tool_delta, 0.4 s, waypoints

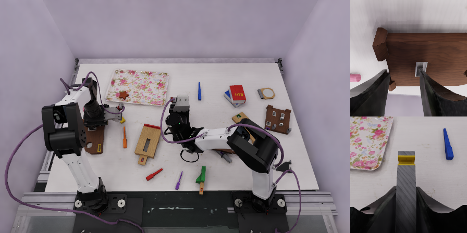R 19 849 560, -1 23 97, 100 2 1, 18. L -367 918 534, 0 100 5, 8 5 -100, 44. Camera 952, 0 85 53, 100 0 0

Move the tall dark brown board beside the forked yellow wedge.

R497501500500499499482 L498498498501500500501
